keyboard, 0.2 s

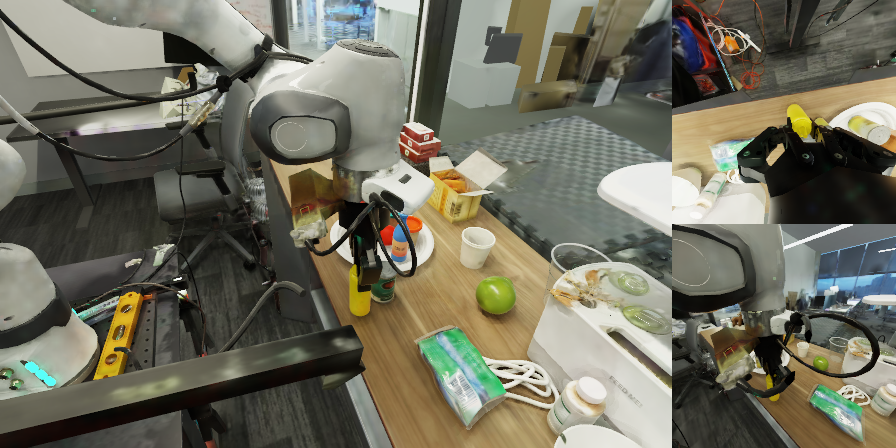R 42 421 431, 1 100 0, -14 0 99, 28. Camera 505, 0 59 81, 100 0 0

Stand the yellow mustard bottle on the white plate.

> a2 r17 w3 x28
